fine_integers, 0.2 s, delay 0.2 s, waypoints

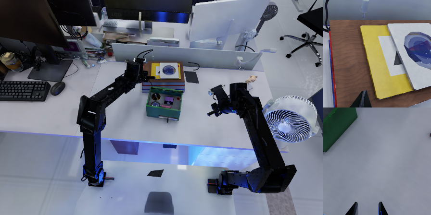R 329 -245 200, 47 23 -85, 51 -86 5, 20. L 559 116 149, 76 -32 -57, -23 -95 23, 0. Camera -137 9 932, 52 1 -85, 5 -100 2
32867,-24498,19975,-28197,-7997,-8191,1997,55906,11649,14863,25305,-1452,12559,0

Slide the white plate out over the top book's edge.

30552,-28058,19329,-28846,-5195,-9630,1922,60875,7950,14533,24666,-1760,12479,0
